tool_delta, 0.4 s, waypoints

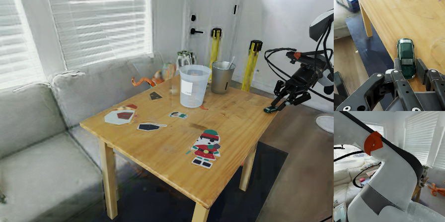R 422 401 706, -67 67 -31, -42 0 91, 30. Camera 420, 0 52 85, 100 0 0

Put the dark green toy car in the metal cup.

R528511479501498499470
